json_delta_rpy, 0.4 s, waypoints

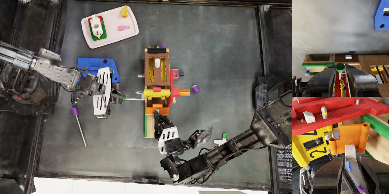R -93 -3 89, 84 30 -45, -46 -2 -89, 14. L -38 117 97, 3 -49 -87, 100 4 1, 15. Camera -225 26 863, 25 2 -97, 5 -100 0

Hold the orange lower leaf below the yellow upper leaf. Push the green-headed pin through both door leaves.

{"right": {"position": {"x": 6.1, "y": 2.3, "z": -6.2}, "rotation": {"roll": -0.5, "pitch": -0.1, "yaw": 0.0}, "grip": 0.00}, "left": {"position": {"x": 0.1, "y": -0.7, "z": 1.2}, "rotation": {"roll": -0.5, "pitch": 0.0, "yaw": 0.1}, "grip": 0.00}}
